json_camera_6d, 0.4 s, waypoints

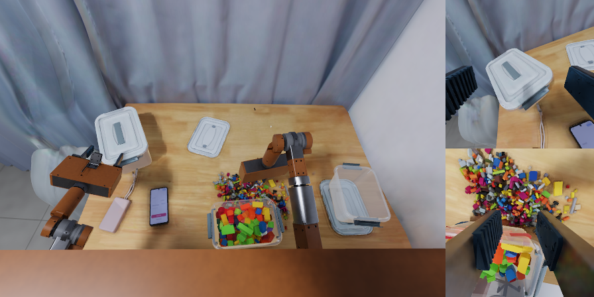R 134 121 803, -3 47 88, 98 -18 13, 33. L -400 18 726, -2 -56 83, 94 28 21, 88. Base. Camera 920, 0 -57 -83
{"right": {"position": [0.134, 0.121, 0.803], "rotation": [-0.218, -0.865, 0.452, 0.976, -0.179, 0.128], "gripper": 0.033}, "left": {"position": [-0.400, 0.018, 0.726], "rotation": [0.345, -0.782, -0.519, 0.938, 0.276, 0.209], "gripper": 0.088}, "base": [0.000, 0.000, 0.000]}

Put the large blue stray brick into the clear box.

{"right": {"position": [0.144, 0.125, 0.956], "rotation": [-0.224, -0.870, 0.440, 0.974, -0.189, 0.123], "gripper": 0.032}, "left": {"position": [-0.400, 0.018, 0.726], "rotation": [0.346, -0.781, -0.520, 0.938, 0.276, 0.209], "gripper": 0.088}, "base": [0.000, 0.000, 0.000]}
